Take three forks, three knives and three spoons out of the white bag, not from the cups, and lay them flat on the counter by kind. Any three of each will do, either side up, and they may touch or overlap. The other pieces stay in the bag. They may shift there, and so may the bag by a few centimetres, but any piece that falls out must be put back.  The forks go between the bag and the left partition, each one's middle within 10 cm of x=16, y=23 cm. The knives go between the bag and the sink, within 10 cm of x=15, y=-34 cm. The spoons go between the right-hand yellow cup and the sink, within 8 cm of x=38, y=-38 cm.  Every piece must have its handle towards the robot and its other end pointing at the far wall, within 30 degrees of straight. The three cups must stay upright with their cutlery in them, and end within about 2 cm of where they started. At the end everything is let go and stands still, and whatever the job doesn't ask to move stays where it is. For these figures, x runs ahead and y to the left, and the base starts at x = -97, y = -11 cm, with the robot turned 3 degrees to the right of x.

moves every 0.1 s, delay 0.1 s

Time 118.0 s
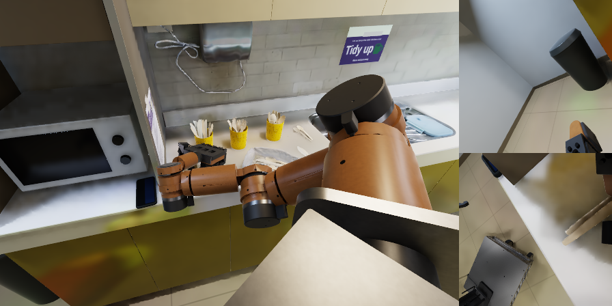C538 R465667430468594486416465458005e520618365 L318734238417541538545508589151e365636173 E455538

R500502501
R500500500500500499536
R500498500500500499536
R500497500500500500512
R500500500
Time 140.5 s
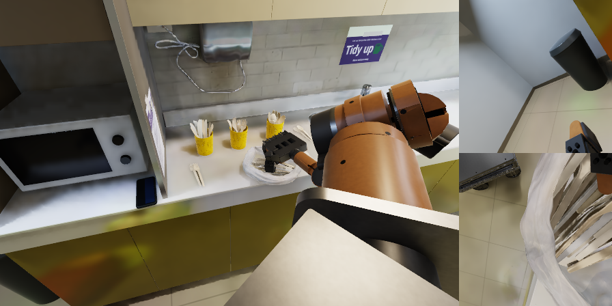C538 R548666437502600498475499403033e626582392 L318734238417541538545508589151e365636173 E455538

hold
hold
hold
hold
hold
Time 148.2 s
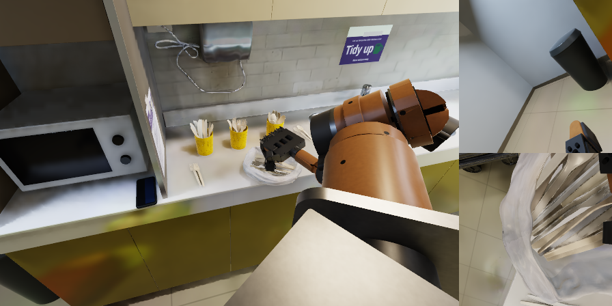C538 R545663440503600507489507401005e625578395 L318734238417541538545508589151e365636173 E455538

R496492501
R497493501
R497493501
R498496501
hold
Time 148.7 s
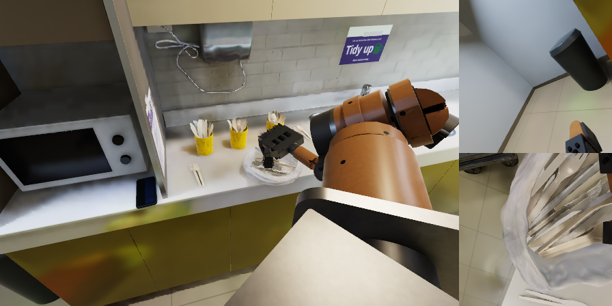C538 R544659441503600507489507401005e625575396 L318734238417541538545508589151e365636173 E455538

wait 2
R500489499e501491502
R498466497e501474506
R494452494e498463510
R493462493e496470509
R496484496e498488504
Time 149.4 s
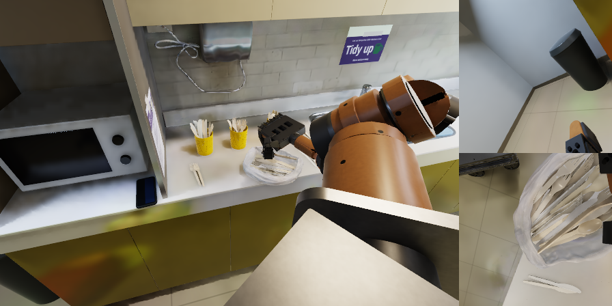C538 R542645439503600507489507401005e625566398 L318734238417541538545508589151e365636173 E455538

R499497499
hold
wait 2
R500499501e501503499
R499497504502502502500e504510495
R499495508504505503500e507523490
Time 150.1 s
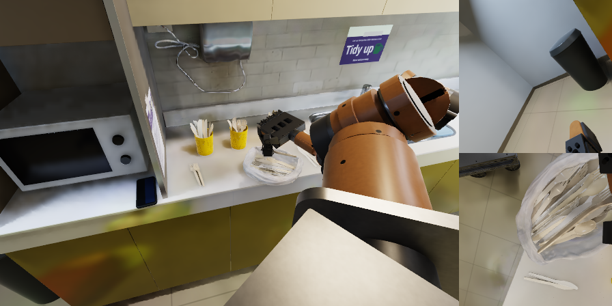C538 R541642439502600508488508401005e625565398 L318734238417541538545508589151e365636173 E455538

R498494510505508504500e509533485
R497493512505510506500e507543480
R496494511505511507500e504551475
R496495509504513507500e498559471
R495499504502515507500e488565468
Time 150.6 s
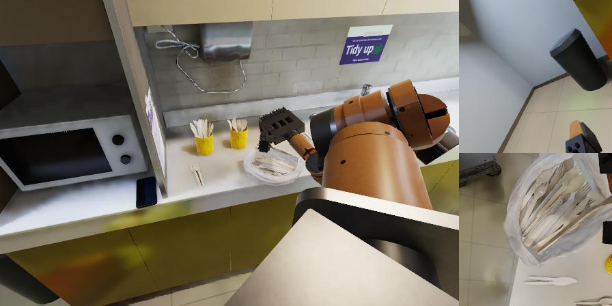C538 R540639445497598517471516406005e627586388 L318734238417541538545508589151e365636173 E455538

R491504499500516507500e477568466
R486508494498515507500e466567464
R481511487495514506500e457563462
R476514480492512505500e448557461
R469514474491510506500e442549461
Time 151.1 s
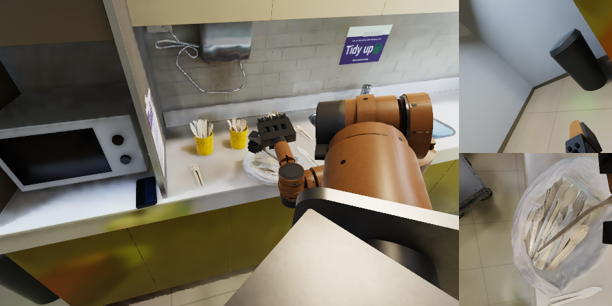C538 R534643441493598516445509417005e611619370 L318734238417541538545508589151e365636173 E455538

R465513470489508505500e438539462
R461511466488505504500e436530464
R459507464488503503500e438521465
R461504464489501502500e443513468
R464500466490499502500e452506472
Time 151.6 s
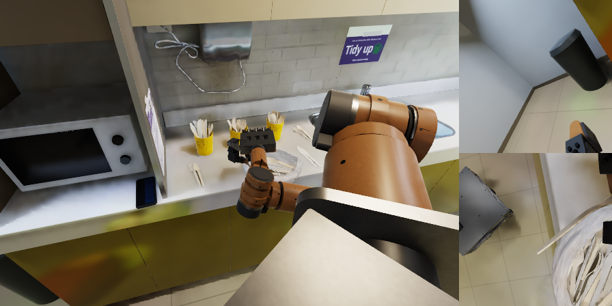C538 R515648424489599497436490423005e580637351 L318734238417541538545508589151e365636173 E455538

R470499471492499501500e461502477
R478498478494499501500e472500483
R488498487496499501500e485499490
R495499495e495500496
R499501499
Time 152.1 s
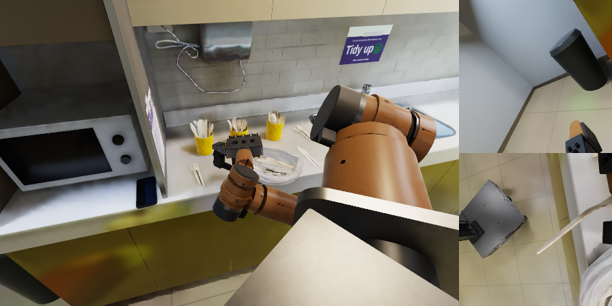C538 R504648413487598486438481424005e564638342 L318734238417541538545508589151e365636173 E455538

hold
hold
hold
R496502500e499500502
R483505499499498501500e494500508
R467509499498496503500e487499516
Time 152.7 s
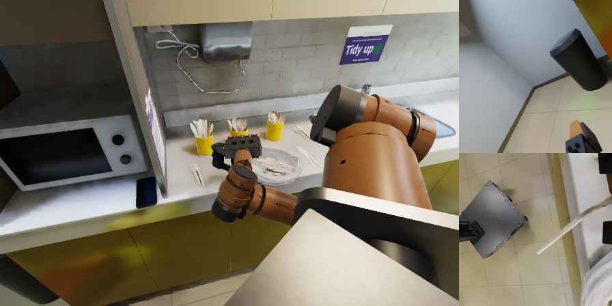C538 R502649413487598485438480424005e562638344 L318734238417541538545508589151e365636173 E455538

R455513499497496504500e480497524
R450515501496497504500e474494530
R452515506496499503500e471490534
R457515513497503502500e469486536
R465513521497507502500e468482537
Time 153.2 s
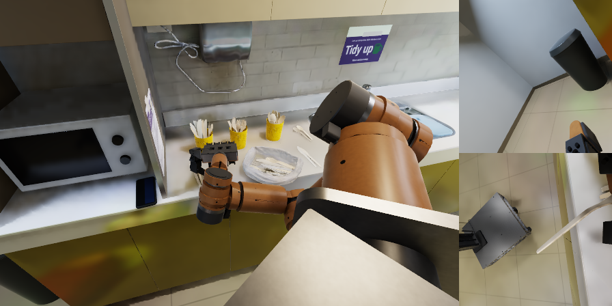C538 R478657413480595477443470424005e551634357 L318734238417541538545508589151e365636173 E455538

R476509530498510501500e470479536
R486504538500513500500e472477534
R495499542501515501500e475476530
R502495542502516501500e480477526
R506493538502515501500e483479522
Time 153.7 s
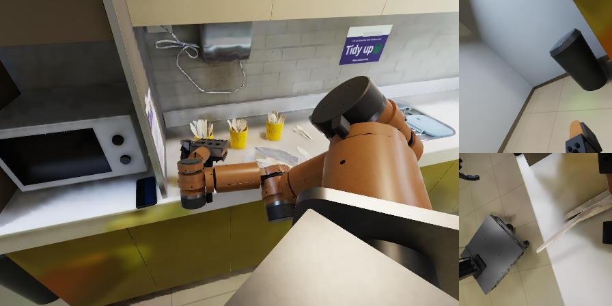C538 R469661431472594480428466440005e536624375 L318734238417541538545508589151e365636173 E455538

R507492530502512501500e489484516
R505494518501507501500e494491509
R502497506e499497503
hold
hold
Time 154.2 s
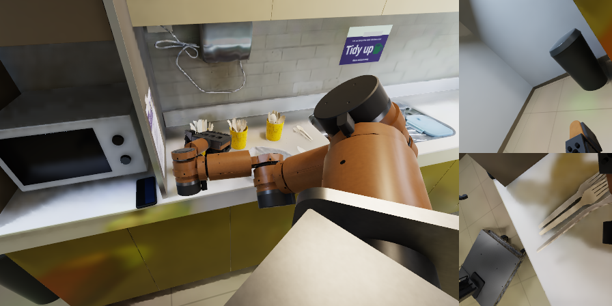C538 R471658441468594487420466450005e531618381 L318734238417541538545508589151e365636173 E455538

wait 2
R500504500
R500508500
R500510500
R499509500
R499509500
R500509500
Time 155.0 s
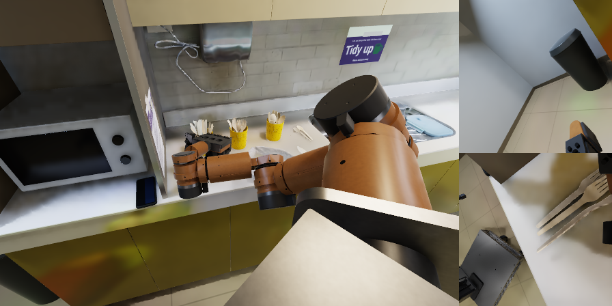C538 R471662441468594487420466450005e531618380 L318734238417541538545508589151e365636173 E455538

R500508500
R500507500
R500505499
R500503499
R500500500500500500518
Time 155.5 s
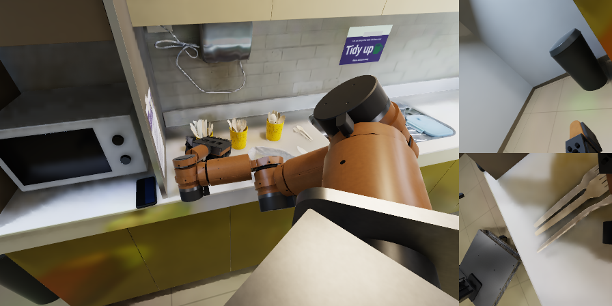C538 R471666441468594487420466450005e531619379 L318734238417541538545508589151e365636173 E455538

R500498500500500500518
R500497500500499500506
R500496500
R500496500
R500495500
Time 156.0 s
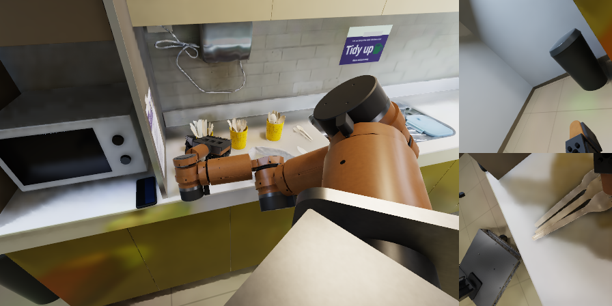C538 R471665441469594486421466450024e532619379 L318734238417541538545508589151e365636173 E455538

R500491500
R500489500
R500488500
R500488500
R499488501
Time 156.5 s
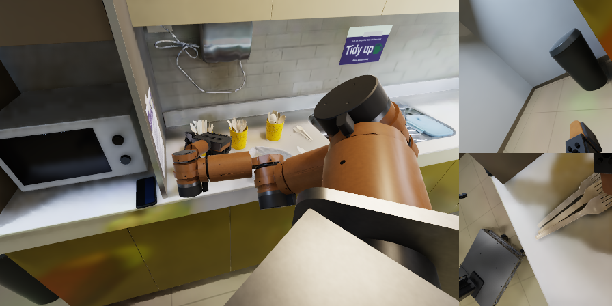C538 R471660441469594486421466450024e531618381 L318734238417541538545508589151e365636173 E455538

R499488501
R500493500
hold
hold
hold
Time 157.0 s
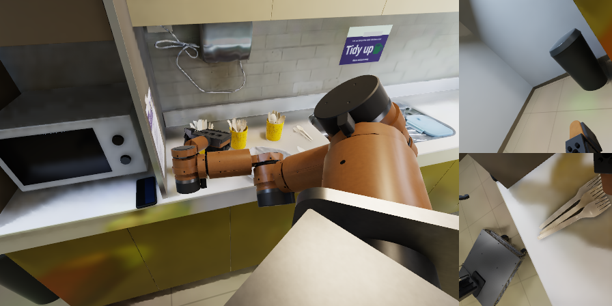C538 R471656441468594486421466449024e532618381 L318734238417541538545508589151e365636173 E455538

R499501497500499500500e501502498
R498503490499494499500e507508495
R498506481498489499500e516515491
R502505476498486500500e524521486
R510501475498485500500e530525482
R520495480500486500500e535525479
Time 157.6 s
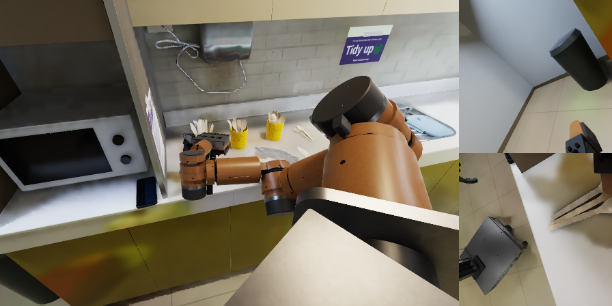C538 R471657433473594479430466437024e539624377 L318734238417541538545508589151e365636173 E455538

R530489487502489499500e537523478
R541484495504493499500e538519477
R547481502505496499500e537516478
R548482506505499498500e532512480
R541485507505501498500e524508484
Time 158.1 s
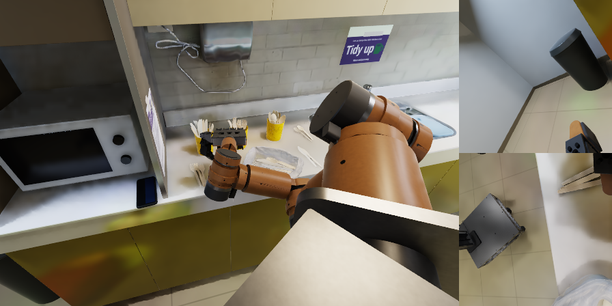C538 R491649430479596482440473424024e557634366 L318734238417541538545508589151e365636173 E455538

R526491504503502499500e515504490
R510497501e505501496
R502499500
hold
hold
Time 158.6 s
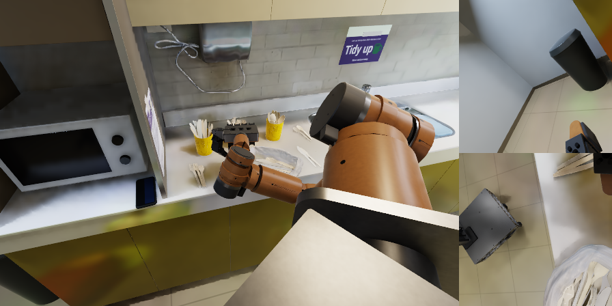C538 R500645432480597486439477424024e564636362 L318734238417541538545508589151e365636173 E455538

hold
R503501503e505500501
R512503510502500500500e516500504
R525506520504501499500e531499508
R537507529506502498500e544496511
R546505535508501498500e556490514
R553501537509500497500e566483515
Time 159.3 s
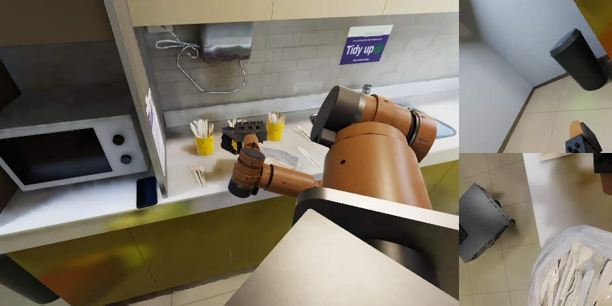C538 R511647441480598493438482424024e578634366 L318734238417541538545508589151e365636173 E455538

R555496537510498496500e570473516
R553490535510494496500e573463517
R547484531508492495500e571452518
R539481524507489494500e564442520
R528481516505486494500e556434519
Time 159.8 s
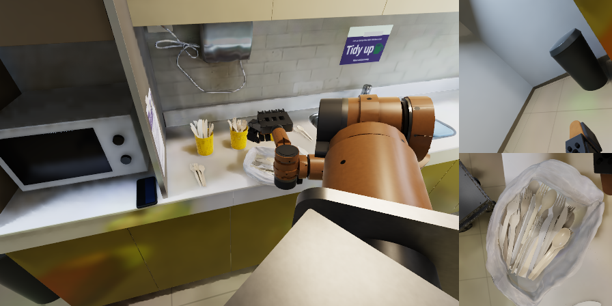C538 R537643459485599508445498416024e613616375 L318734238417541538545508589151e365636173 E455538

R519484508502485493500e544430520
R508487501499485494500e532430521
R501493493496485494500e520433520
R497498487494485493500e511438519
R495502485494487494500e504446517
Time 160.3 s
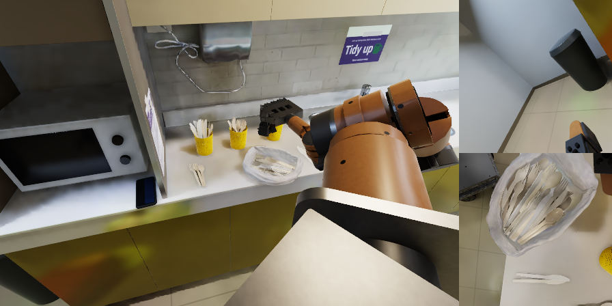C538 R541636460492600503471500404024e633582385 L318734238417541538545508589151e365636173 E455538

R495505485494490495500e498458515
R496506487494492496500e497469511
R498503492497496498500e497483506
R500501497e499494503
hold
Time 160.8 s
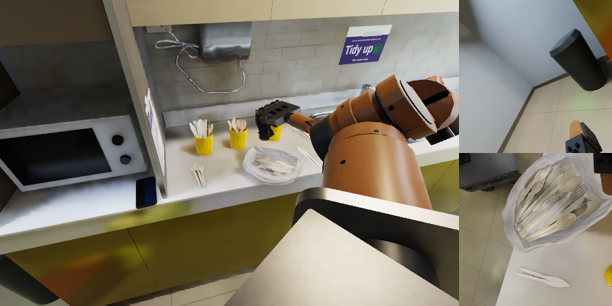C538 R539638454498600493484493401024e633564391 L318734238417541538545508589151e365636173 E455538

hold
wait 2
R501498503e500501500
R505495510504503500500e502510496
R511492519508508500500e502524493
R514491523510511502500e502536489
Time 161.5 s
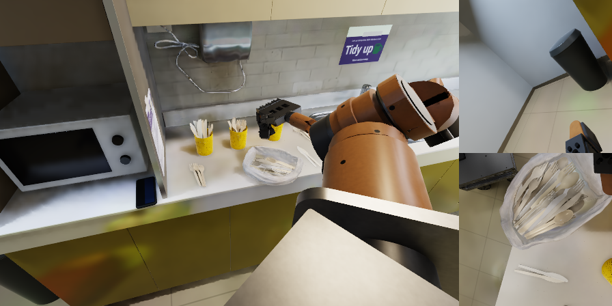C538 R541636457499600498481498402024e633568390 L318734238417541538545508589151e365636173 E455538

R519491525512515502500e499547485
R523494523511518501500e493556484
R523499516508520501500e485562483
R522506508506522500500e475566483
R515515497502522500500e464567483
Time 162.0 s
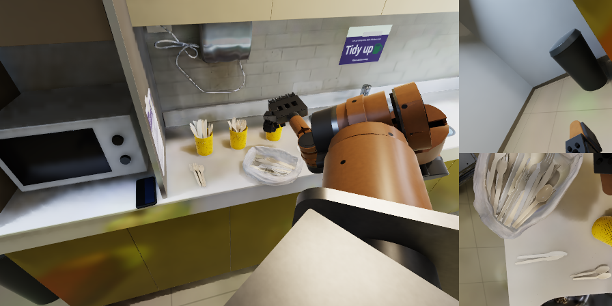C538 R554633468503598518451517415024e628594382 L318734238417541538545508589151e365636173 E455538

R507521486498521500500e454564484
R497524476495520500500e446558485
R487526469492517500500e440550486
R478524464490514500500e438541486
R473519461489511499500e440531488
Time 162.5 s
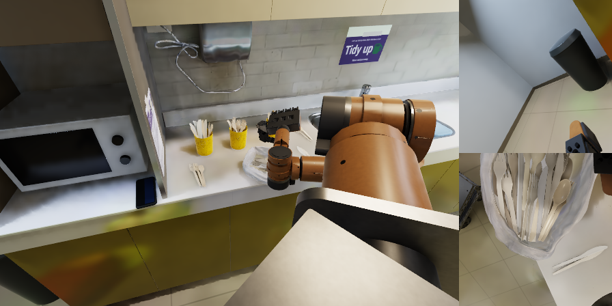C538 R555645457512599508423514437024e603624374 L318734238417541538545508589151e365636173 E455538

R470514462489507499500e445522489
R473509467490505500500e454515490
R479506474492503500500e465509493
R486503485496501500500e480504496
R494501495e492501499
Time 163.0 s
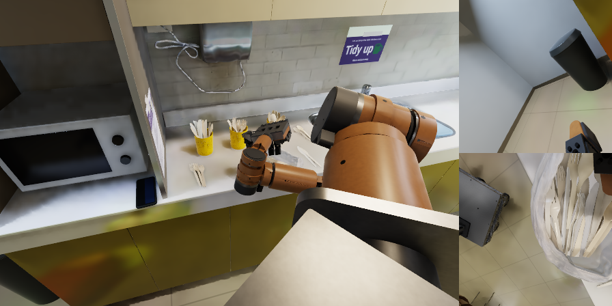C538 R543651441514598489417505444024e579634369 L318734238417541538545508589151e365636173 E455538

hold
hold
hold
hold
R500503500500501500540
R500505500499501500540
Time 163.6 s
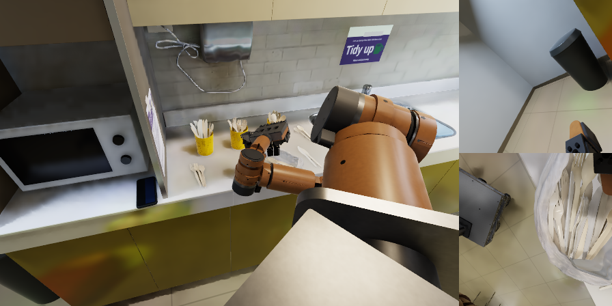C538 R542651440514598489417505445036e578634369 L318734238417541538545508589151e365636173 E455538

R499506500499500500518
R499504500
R500503500
R500504500
R501505500
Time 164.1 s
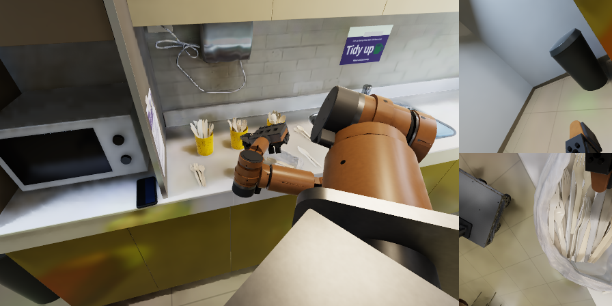C538 R542653440514598488417505445068e578634368 L318734238417541538545508589151e365636173 E455538

R501504500
R500503500
R500503500
R500503500
R500503500
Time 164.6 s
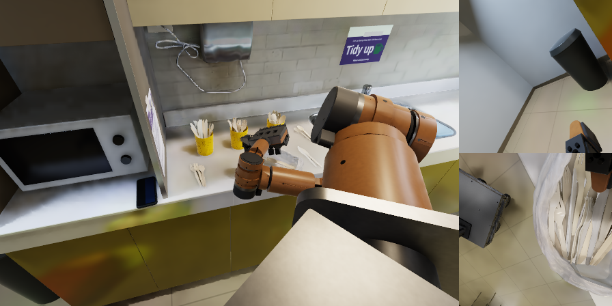C538 R542655440514598488417505445068e578635367 L318734238417541538545508589151e365636173 E455538

R500502500
R501502500
R500503500
R500503500
R500502500
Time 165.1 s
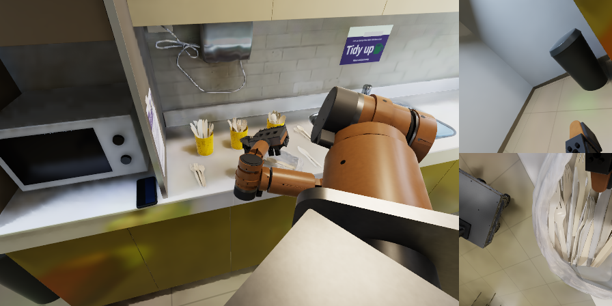C538 R542657440514598488417505445068e579635367 L318734238417541538545508589151e365636173 E455538

R500502499
R500503499
R500503500
R501502500
R501502500
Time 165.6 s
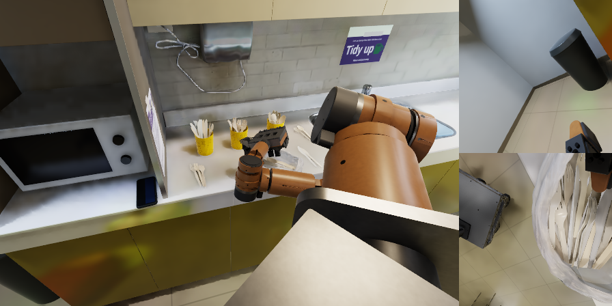C538 R542658440514598488417505445068e579635366 L318734238417541538545508589151e365636173 E455538

hold
hold
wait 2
R499503500499500499500
R499506500498499497500
R499506501497499497500
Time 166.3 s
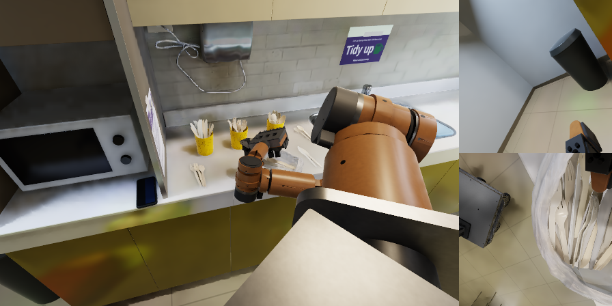C538 R542659440515598487417505445068e579635366 L318734238417541538545508589151e365636173 E455538

R500505501497500497500
R500503500
R499503500
R500504500
R500504500
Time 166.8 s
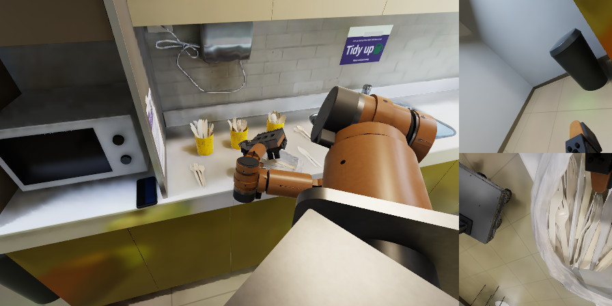C538 R542662440518597484417506444068e578635367 L318734238417541538545508589151e365636173 E455538

R500504500
R500503500
R500503500
R500503500
R500502500
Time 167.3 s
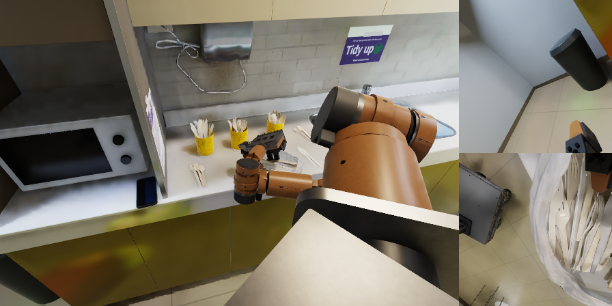C538 R542664440518597484417506444068e578635366 L318734238417541538545508589151e365636173 E455538

R500502500
hold
R500502500
R500503500
R500502500
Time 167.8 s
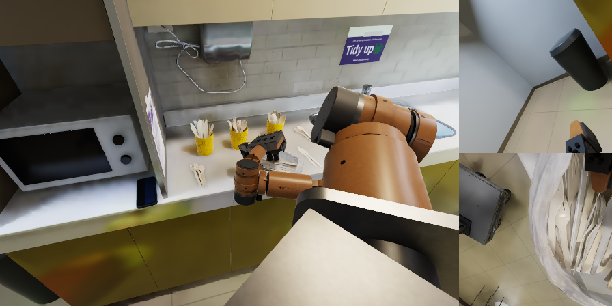C538 R542665440518597484417506444067e578635366 L318734238417541538545508589151e365636173 E455538

R500501500
R500501500
R500502500501498499492
R499502499503496499492
R499501499503495498492
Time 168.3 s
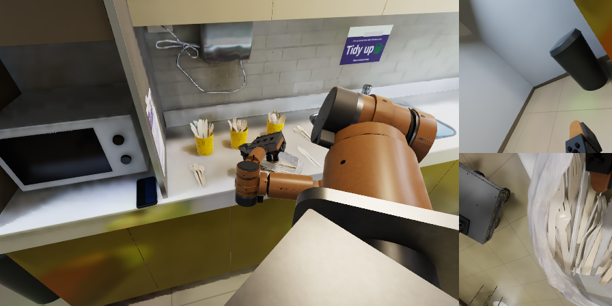C538 R542665440519597486418508443060e579635366 L318734238417541538545508589151e365636173 E455538

R499501500502494497493
R499501500501497499500
hold
hold
hold
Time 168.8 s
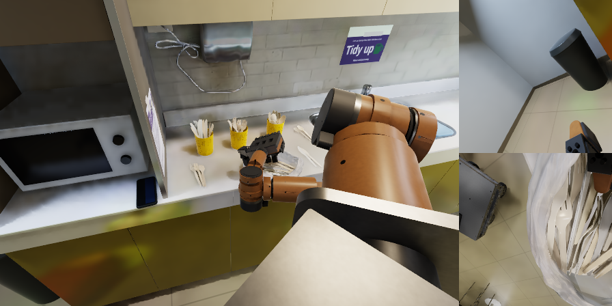C538 R541666440522597489422511438052e582635365 L318734238417541538545508589151e365636173 E455538

hold
R499500500502497499493
R499500500503495499493
R500501500504493498492
R499501500505491498493
